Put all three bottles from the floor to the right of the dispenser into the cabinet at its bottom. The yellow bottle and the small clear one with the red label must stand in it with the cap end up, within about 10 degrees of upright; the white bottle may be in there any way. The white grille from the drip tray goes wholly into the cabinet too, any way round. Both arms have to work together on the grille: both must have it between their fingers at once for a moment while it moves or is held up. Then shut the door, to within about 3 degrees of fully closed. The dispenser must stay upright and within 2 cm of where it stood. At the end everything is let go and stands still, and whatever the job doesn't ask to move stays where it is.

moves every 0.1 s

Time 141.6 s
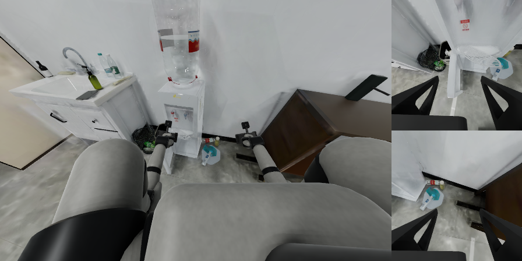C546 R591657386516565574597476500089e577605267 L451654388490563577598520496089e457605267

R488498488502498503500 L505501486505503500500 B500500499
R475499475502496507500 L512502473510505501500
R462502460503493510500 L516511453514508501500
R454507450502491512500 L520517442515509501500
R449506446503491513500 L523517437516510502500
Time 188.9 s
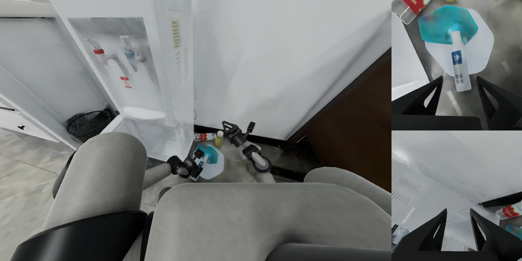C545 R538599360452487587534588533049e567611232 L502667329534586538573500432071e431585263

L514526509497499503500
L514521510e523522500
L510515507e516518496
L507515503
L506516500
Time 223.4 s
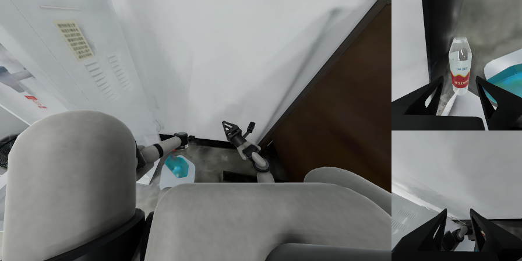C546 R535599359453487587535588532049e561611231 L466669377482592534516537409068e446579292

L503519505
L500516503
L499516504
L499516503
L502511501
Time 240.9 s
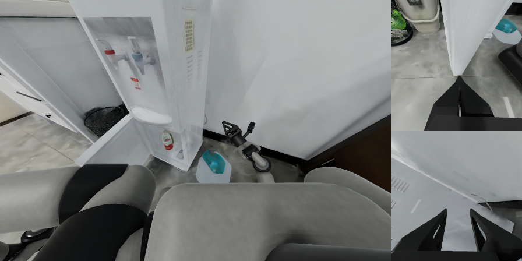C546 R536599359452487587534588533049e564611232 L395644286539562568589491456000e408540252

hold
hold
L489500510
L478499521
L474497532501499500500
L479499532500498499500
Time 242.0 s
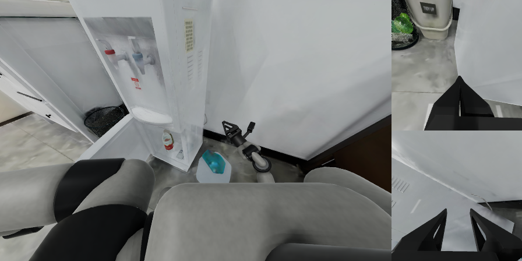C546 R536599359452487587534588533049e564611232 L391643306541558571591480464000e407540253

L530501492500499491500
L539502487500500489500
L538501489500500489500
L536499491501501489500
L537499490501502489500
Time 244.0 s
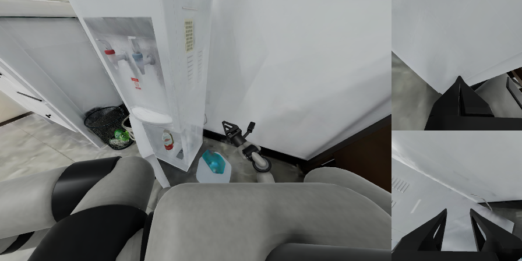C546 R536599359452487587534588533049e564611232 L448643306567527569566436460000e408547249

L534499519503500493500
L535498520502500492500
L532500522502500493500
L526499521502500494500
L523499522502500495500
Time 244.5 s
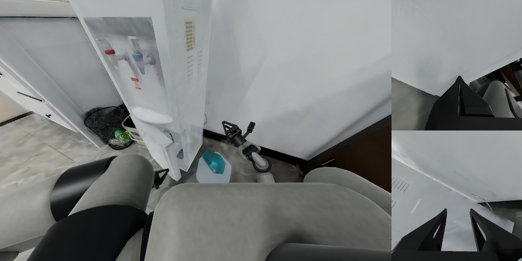C546 R536599359452487587534588533049e564611232 L462642315569517570559430459000e409556247

L520500521501500496500
L517499522502499497500
L510500513
L507502509500500499500
L506502510500500498500
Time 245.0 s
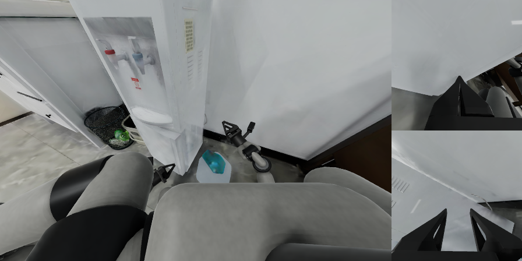C546 R536599359452487587534588533049e564611232 L470642323570513570555427458000e411563247

L506501512
L506501510
L504502508501499499500
L503501507
L504502506
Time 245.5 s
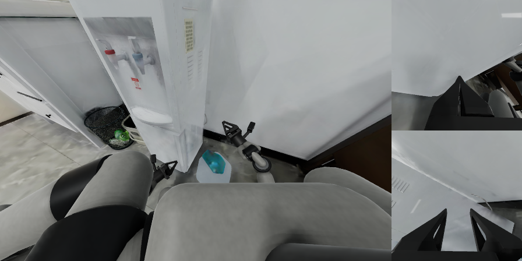C546 R536599359452487587534588533049e564611232 L472642326570510571553427458000e412566247

L504502507
L503501506
L501501504
L500502502
L499502501
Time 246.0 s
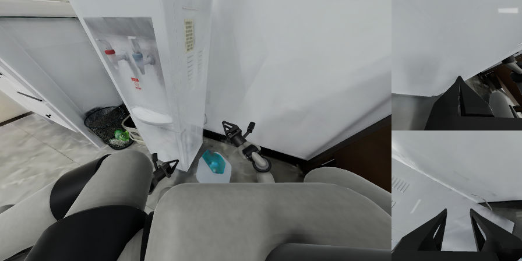C546 R536599359452487587534588533049e564611232 L474642328570510571553426458000e412567247

L499502500
L499502500
hold
L499502501
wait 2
L492498492500500499516
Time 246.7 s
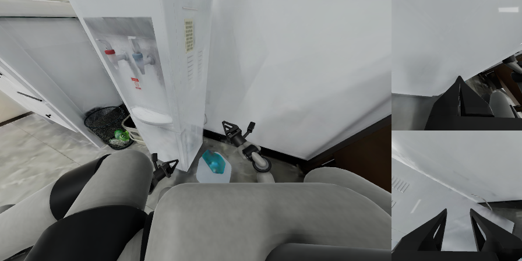C546 R536599359452487587534588533049e564611232 L474642328570510571554427458000e412567247

L484495484500500499516
L478494477500500499530
L480496473499500499519
L486498475498500499517
L490499482498501499509
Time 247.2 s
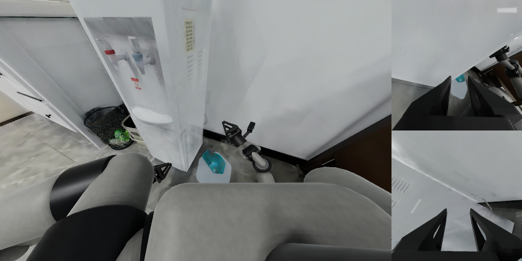C546 R536599359452487587534588533049e564611232 L464638321570510571554428457037e409558247

L496500490499500499505
L500501494
L503502495
L503503495
L502503495
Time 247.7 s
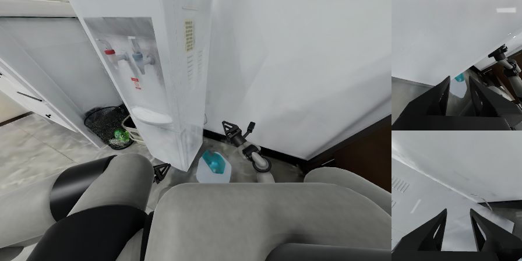C546 R536599359452487587534588533049e564611232 L463637320570509571554428457039e409556248

L502503495
L501502497
hold
hold
hold
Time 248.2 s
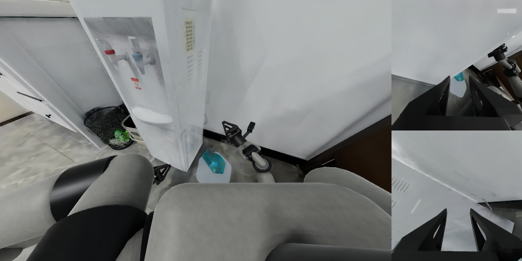C546 R536599359452487587534588533049e564611232 L463638319569510571554427457039e409556247

hold
hold
hold
hold
hold
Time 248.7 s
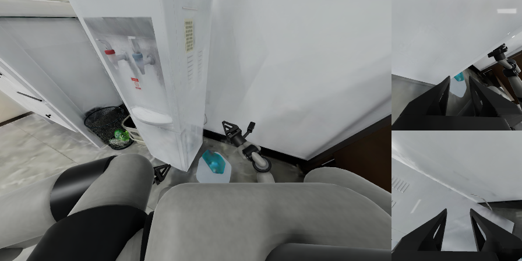C546 R536599359452487587534588533049e564611232 L463638319569510571554427458039e409556247

hold
hold
hold
hold
hold
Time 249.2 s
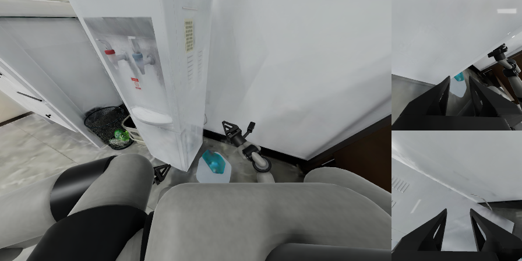C546 R536599359452487587534588533049e564611232 L463638319569510571554427458039e409556247

done
